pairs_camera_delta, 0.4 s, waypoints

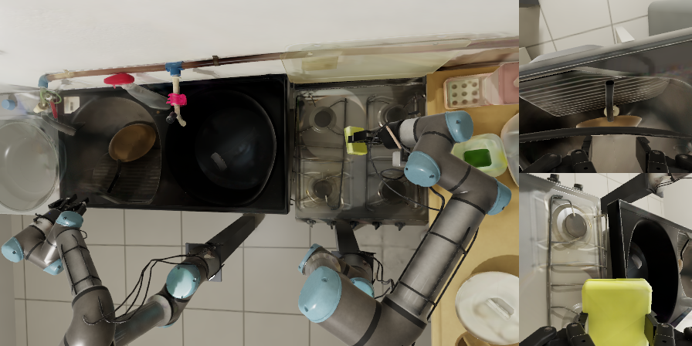R 307 -102 1018, -52 2 86, -86 -5 -51, 59. L -730 105 1327, 27 -50 82, -96 -22 18, 51. Camera 1320, -20 5 -98

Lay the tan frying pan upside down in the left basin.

R: position x=+180 y=+6 z=-22 rotation rx=+2.1 ry=+20.5 rz=-2.5 grip=-40 | L: position x=+0 y=+0 z=+0 grip=-1
